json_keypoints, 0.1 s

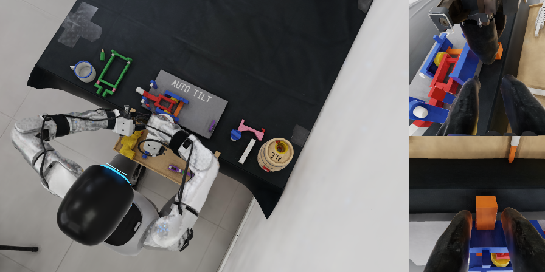R 273 44 30, 24 2 -97, -4 100 1, 28. L 247 103 50, 51 -74 -45, -85 -35 -38, 22. Camera 101 -177 1220, 16 9 -98, 49 -87 0
{"right": {"points": [244.8, 41.9, 146.6, 274.2, 20.0, 29.9, 272.3, 68.3, 30.3]}, "left": {"points": [186.4, 191.9, 103.2, 228.9, 95.8, 41.6, 265.1, 110.8, 57.8]}}

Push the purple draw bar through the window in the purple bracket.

{"right": {"points": [243.8, 41.1, 147.6, 272.4, 18.9, 30.6, 270.1, 67.7, 31.0]}, "left": {"points": [186.5, 191.9, 103.3, 229.4, 95.9, 41.9, 264.6, 110.4, 57.7]}}
